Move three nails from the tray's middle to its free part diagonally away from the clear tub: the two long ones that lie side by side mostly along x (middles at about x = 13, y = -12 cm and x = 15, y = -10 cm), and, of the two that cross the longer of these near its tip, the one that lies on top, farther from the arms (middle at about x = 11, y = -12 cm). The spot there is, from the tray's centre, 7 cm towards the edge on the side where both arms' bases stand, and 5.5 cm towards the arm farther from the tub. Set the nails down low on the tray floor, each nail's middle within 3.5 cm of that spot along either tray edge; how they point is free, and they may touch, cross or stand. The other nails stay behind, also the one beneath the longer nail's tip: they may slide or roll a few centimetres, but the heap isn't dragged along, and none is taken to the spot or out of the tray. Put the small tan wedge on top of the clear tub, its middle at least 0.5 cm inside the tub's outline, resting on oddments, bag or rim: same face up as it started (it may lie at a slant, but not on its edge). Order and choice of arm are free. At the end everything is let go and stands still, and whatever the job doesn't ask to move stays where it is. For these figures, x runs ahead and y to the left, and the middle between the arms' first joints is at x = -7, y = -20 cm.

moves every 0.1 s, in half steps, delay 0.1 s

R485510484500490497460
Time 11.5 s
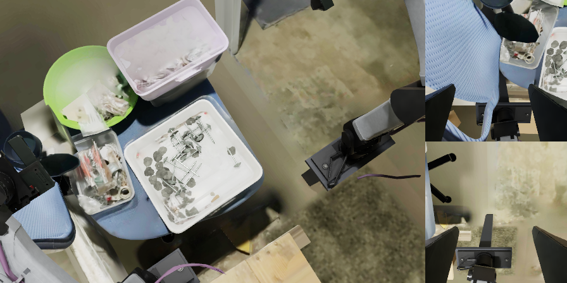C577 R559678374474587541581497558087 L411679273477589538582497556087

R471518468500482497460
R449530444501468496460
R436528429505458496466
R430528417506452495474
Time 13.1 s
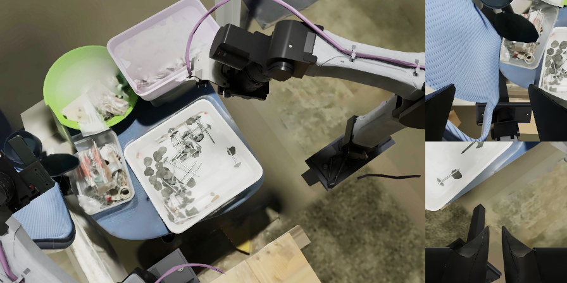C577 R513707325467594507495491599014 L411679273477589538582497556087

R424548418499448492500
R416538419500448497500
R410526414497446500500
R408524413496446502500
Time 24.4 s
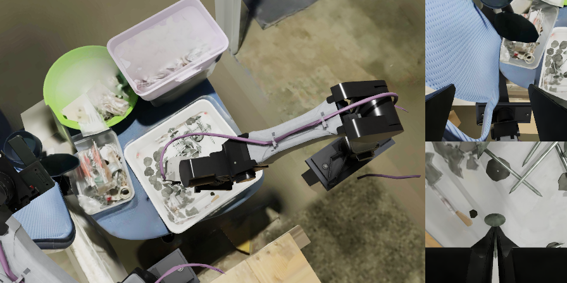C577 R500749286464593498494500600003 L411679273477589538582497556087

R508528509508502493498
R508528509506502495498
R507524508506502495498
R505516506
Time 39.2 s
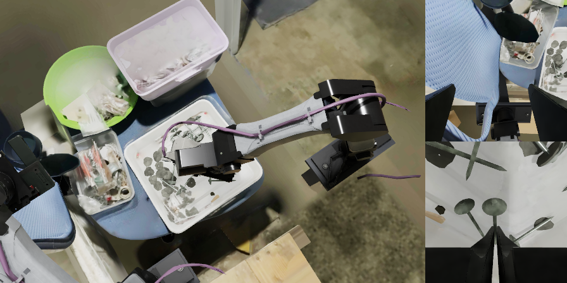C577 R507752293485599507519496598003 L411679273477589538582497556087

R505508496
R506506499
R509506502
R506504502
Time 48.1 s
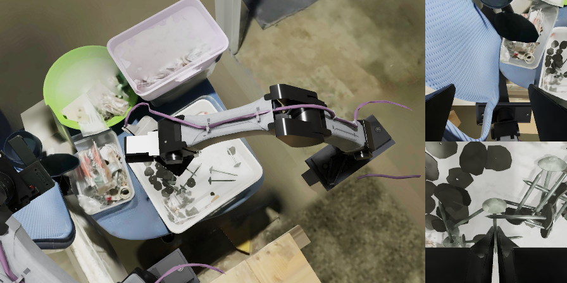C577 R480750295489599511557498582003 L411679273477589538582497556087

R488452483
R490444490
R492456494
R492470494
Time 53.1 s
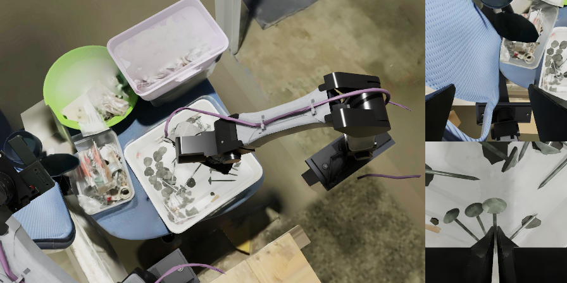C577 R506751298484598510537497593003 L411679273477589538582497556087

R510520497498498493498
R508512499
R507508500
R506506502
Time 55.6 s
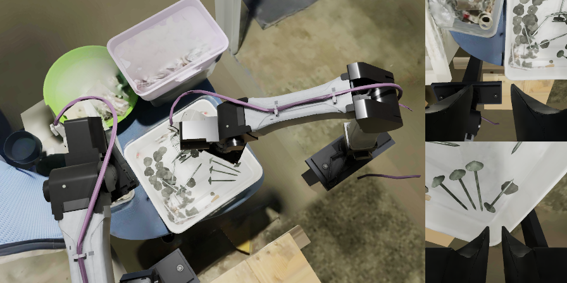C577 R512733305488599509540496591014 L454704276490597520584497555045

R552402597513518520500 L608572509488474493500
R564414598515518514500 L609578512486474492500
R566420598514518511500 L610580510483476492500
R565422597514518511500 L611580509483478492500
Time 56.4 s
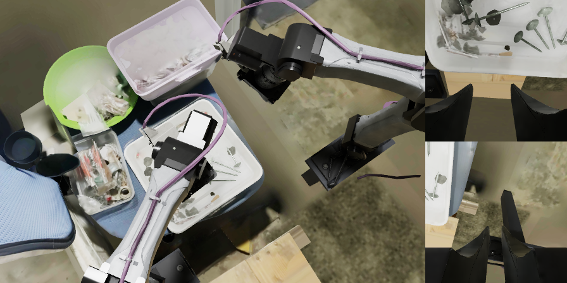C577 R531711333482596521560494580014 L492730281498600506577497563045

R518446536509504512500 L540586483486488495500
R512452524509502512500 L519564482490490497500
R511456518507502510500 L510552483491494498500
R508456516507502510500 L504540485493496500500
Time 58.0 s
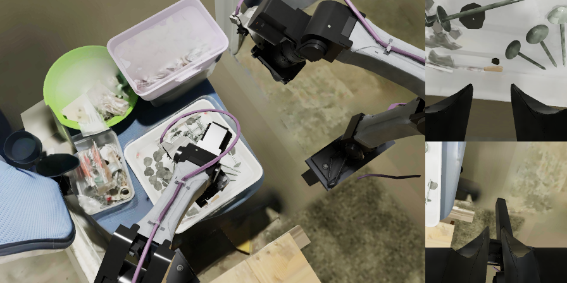C577 R535703340476594526562494578014 L497747278502600499574499568045

hold
hold
L501516498500504500500
L502528497499506502500
L500526493498506503500
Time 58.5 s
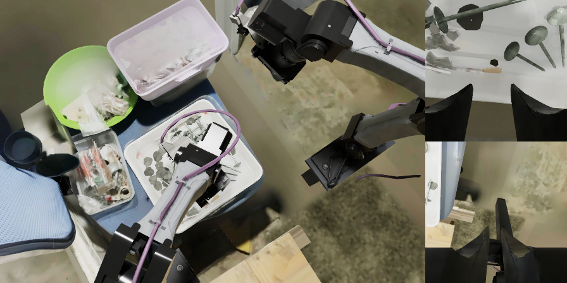C577 R535703340477594526562494578014 L498749278502600500574499567045

L499522494
L498518499
L497518500
L496518499
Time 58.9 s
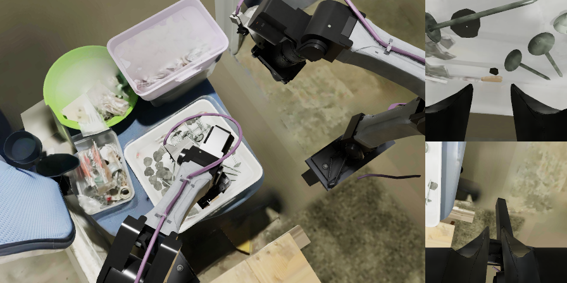C577 R535703340476594526563494578014 L498753277501600499575500567045

L497516500
L496514499
L496512499
L499506502
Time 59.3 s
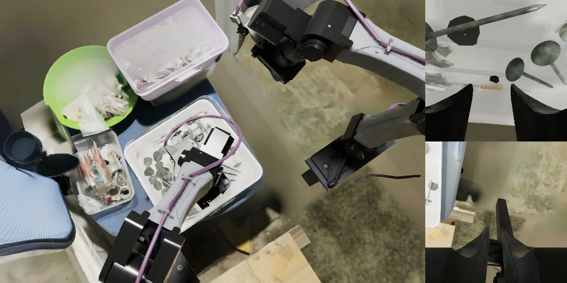C577 R535703340476594526563494578014 L498755277501600499575500567045

L499502504
L499502504
L499502504
L499502504
L499502504
L499502504
L499502504
hold
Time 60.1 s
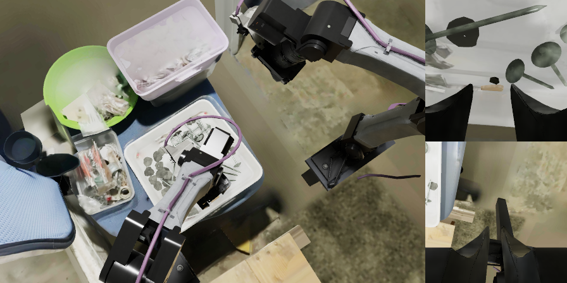C577 R535703340477594526563494578014 L498755277501600499575500566044

hold
hold
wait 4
L500502503502500501474
L500502503502500501474
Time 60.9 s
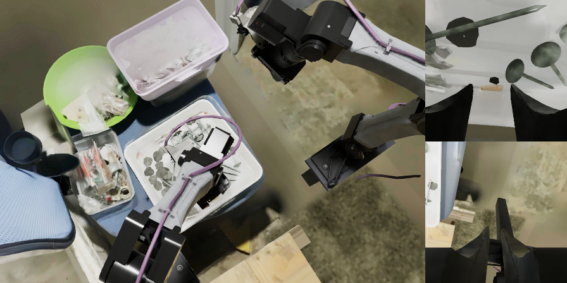C577 R535703340477594526563494578014 L499755278502600499575499566033

L494502498500500503486
L493500500500500503494
L494500498500500503494
L493502500500500503494
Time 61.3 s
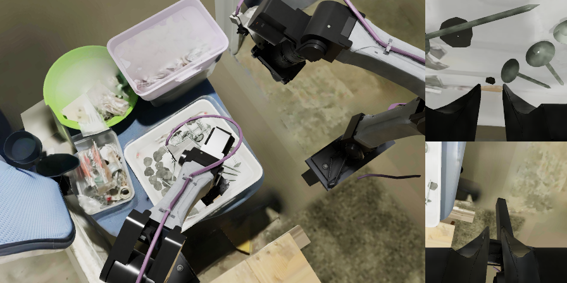C577 R535703340477594526563494578014 L499755278502600499575499566026

L493502500500500503504
L494500498
L496496502
L498490509503500500500
L499482512
L498474513
L495454516
L497436528508500496500
L487420533510500493500
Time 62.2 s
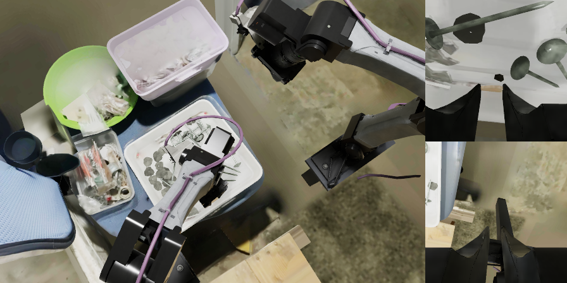C577 R535703340477594526563494578014 L497753276498600495576504565026

L478410536513498492500
L485428534514500491500
L497452530514500491500
L504468521510502493500
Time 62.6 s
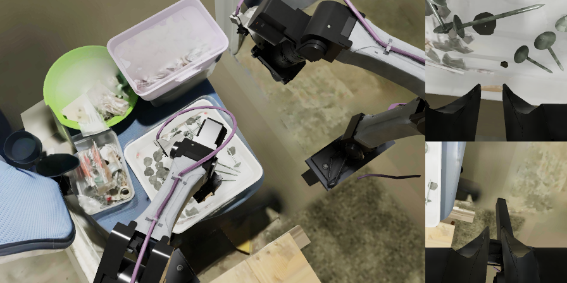C577 R535703340477594526563494578014 L493745278499600497576503565026

L504472518509500492500
L506472519509500492500
L506472519509498492500
L506476515508498493500
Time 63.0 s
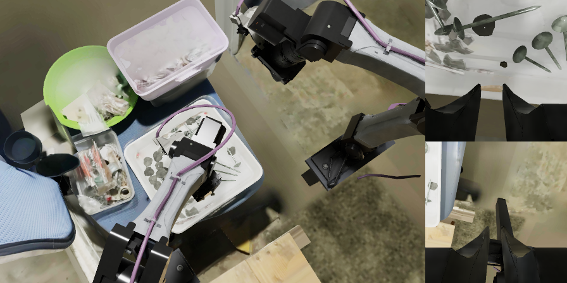C577 R535703340477594526563494578014 L493744280499600499576501565026

L507484508505498494500
L506492502
L504496501
hold
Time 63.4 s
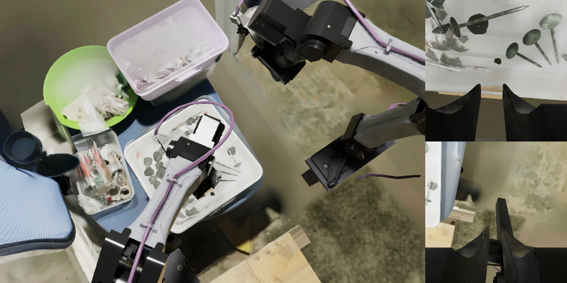C577 R535703340477594526563494578014 L494742281501600501576498565026

hold
hold
hold
L487496500499510502500
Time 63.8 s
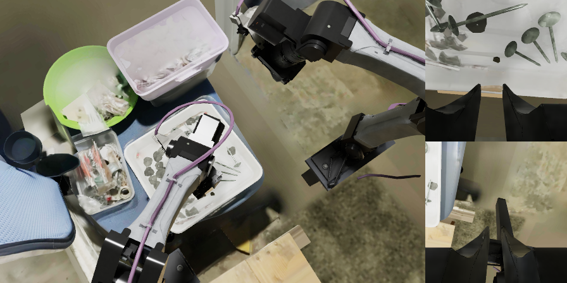C577 R535703340477594526563494578014 L494742281502600501576498565026

L474494501500518503500
L455488503499534504500
L440484503498546506500
L434482505500556507500
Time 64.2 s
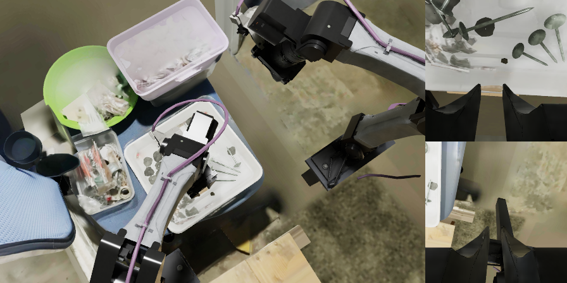C577 R535703340477594526563494578014 L488740281502600498582500557026

L429484504501560508500
L428484506501564508500
L426486505500564510500
L428488506500564510500
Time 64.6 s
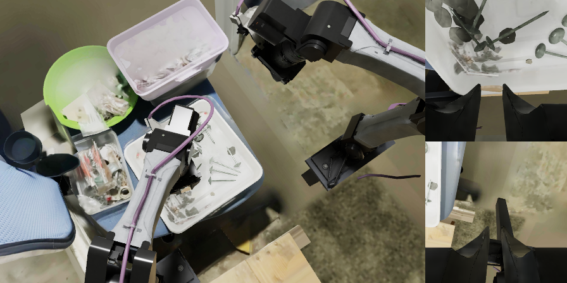C577 R535703340477594526563494578014 L479737282500600497594501533026

L426488505500564513500
L424490505500564513500
L421490505500564513500
L416492504502564511500
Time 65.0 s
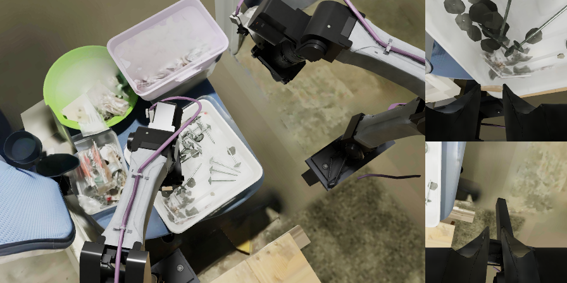C577 R535703340477594526563494578014 L468735283496600498600504506026

L415494503502566511500
L416500499500566513500
L419508494500566513500
L420516490498566513500
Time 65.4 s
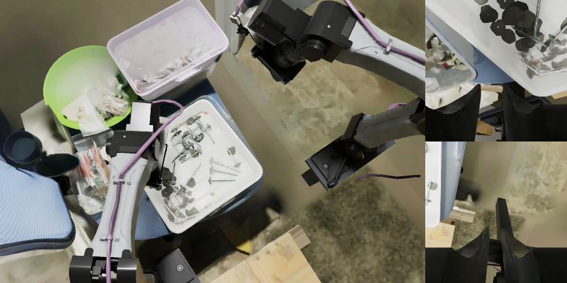C577 R535703340477594526563494578014 L457733284493600504597508478026

L421518488495566514500
L424520490495566514500
L429522491496564512500
L439530491496556509500
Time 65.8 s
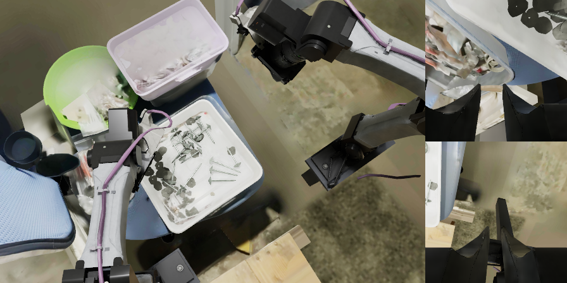C577 R535703340477594526563494578014 L445734284490599508586513451026

L448538489494546508500
L464544488494534505500
L472544487492524504500
L484540488493518502500
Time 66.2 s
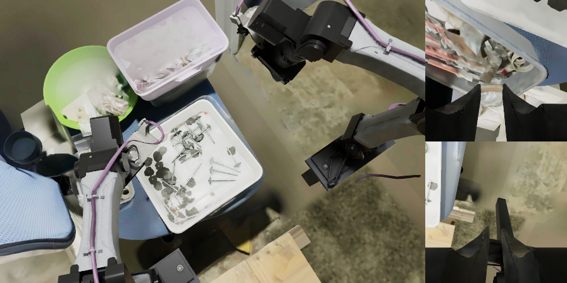C577 R535703340477594526563494578014 L438738284488599511576516437026

L490538487492512501500
L494538485491510498500
L495538486491506498500
L499536484491506498500
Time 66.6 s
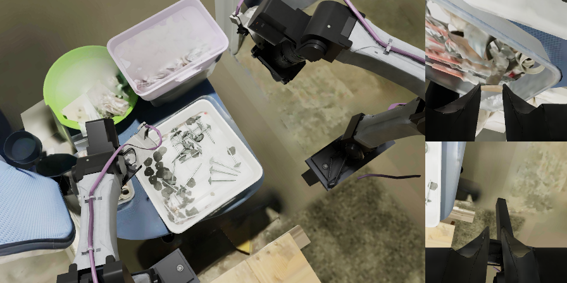C577 R535703340477594526563494578014 L436740285487598512573518434026

L504532485490504497500
L504528485491502498500
L505526486492502497500
L505526486492502497500
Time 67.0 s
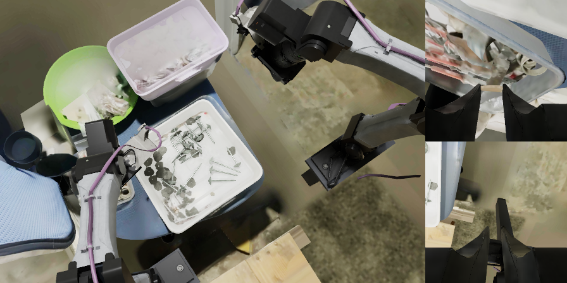C577 R535703340477594526563494578014 L436741284487598512572517433026

L505526486492502497500
L504522488492500497500
L503514492
L502506497
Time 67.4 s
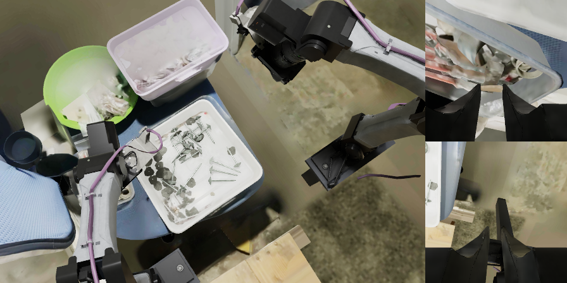C577 R535703340477594526563494578014 L436744283488599508572514432026

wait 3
L495498504
L491496506502500501500
L486494509
L489492512
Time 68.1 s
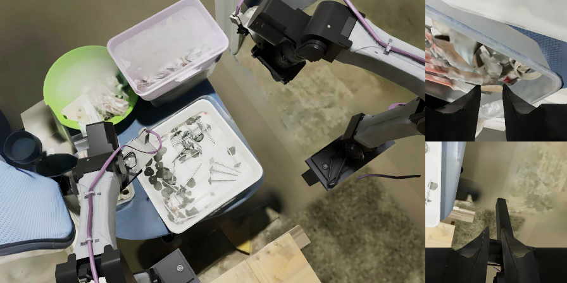C577 R535703340477594526563494578014 L435744282489599508573513433026

L493494510
L497496508
L498496506
L498496503
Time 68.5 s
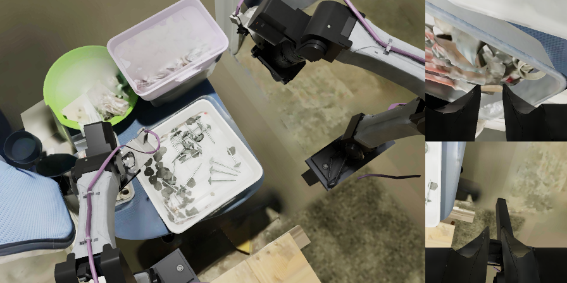C577 R535703340477594526563494578014 L435745283488599508573514433026

L499496502
L499496502
L499496502
L499496502
L499496502
L499496502
L499496502
L499496502
L499496502
L499496502
L499496502
L499496502500500500514
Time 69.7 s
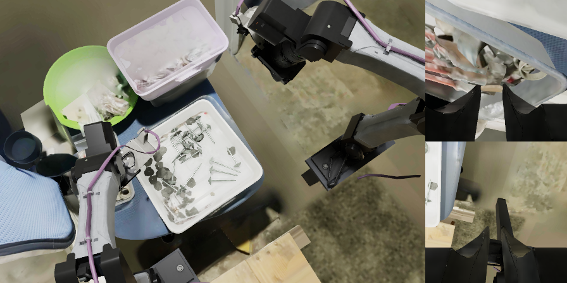C577 R535703340477594526563494578014 L435745283488599508572514432026

L499496502500500500510
L499496502500500500506
hold
hold
